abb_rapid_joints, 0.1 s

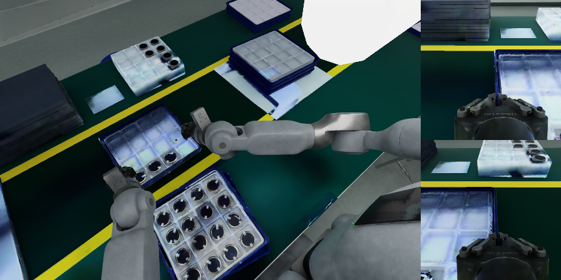R joints -31 82 -32 75 68 -23 58, 644 22 42, 76 1 -65, 2 -100 0, 6. L joints 52 -44 6 -88 -64 22 -28, 638 310 40, 81 1 -59, 1 -100 0, 6. Camera 185 235 760, 41 -31 -86, -61 -79 0
T_ROB_R: MoveAbsJ [-30.6,81.8,-32.1,75.0,68.0,-22.7,57.5], vmax, fine, tool0;
T_ROB_R: g_MoveTo 6.0;
T_ROB_L: MoveAbsJ [51.7,-44.1,5.7,-87.8,-63.7,21.7,-27.8], vmax, fine, tool0;
T_ROB_L: g_MoveTo 6.0;

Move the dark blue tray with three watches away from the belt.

T_ROB_R: MoveAbsJ [-28.8,85.1,-34.6,69.8,68.1,-20.0,57.0], vmax, fine, tool0;
T_ROB_R: g_MoveTo 0.0;
T_ROB_L: MoveAbsJ [51.4,-43.1,5.8,-84.0,-62.5,19.1,-23.1], vmax, fine, tool0;
T_ROB_L: g_MoveTo 0.0;
